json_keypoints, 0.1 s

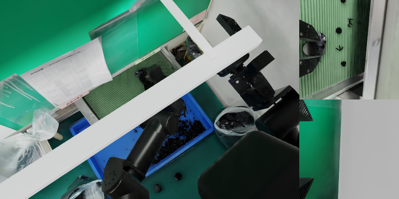R 438 -223 610, 99 6 14, 5 -100 5, 103. L 541 -113 201, 79 -6 -61, -2 -100 8, 31. Camera 172 120 1214, 25 -17 -95, -56 -83 0
{"right": {"points": [319.1, -229.8, 593.2, 434.8, -161.8, 606.5, 440.8, -284.5, 612.5]}, "left": {"points": [446.3, -105.3, 274.7, 540.1, -138.6, 203.0, 541.1, -87.4, 198.9]}}

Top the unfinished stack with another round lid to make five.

{"right": {"points": [319.0, -229.9, 593.4, 434.7, -161.8, 606.5, 440.8, -284.5, 612.5]}, "left": {"points": [438.4, -102.8, 289.7, 532.4, -132.8, 217.8, 533.2, -88.2, 214.2]}}
